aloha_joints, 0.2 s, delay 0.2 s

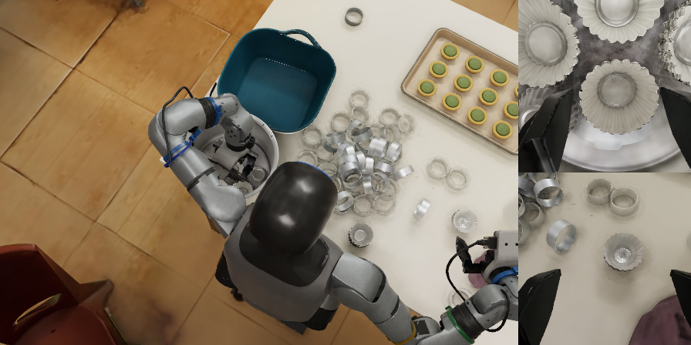R joints 5 -54 -49 -2 11 47 86, 220 -343 119, 67 41 -62, 47 -88 -7, 82. L joints -103 87 -117 -14 17 -62 -55, 148 208 29, -26 2 -96, 9 100 0, 63. Camera -187 -41 1183, 29 15 -94, 47 -88 0
[-1.801, 1.522, -2.041, -0.243, 0.302, -1.082, -0.954, 0.77, 0.093, -0.947, -0.852, -0.038, 0.198, 0.812, 1.505, 1.00]

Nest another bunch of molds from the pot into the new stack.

[-1.802, 1.520, -2.042, -0.244, 0.296, -1.075, -0.962, 0.13, 0.093, -0.947, -0.852, -0.038, 0.198, 0.812, 1.505, 1.00]
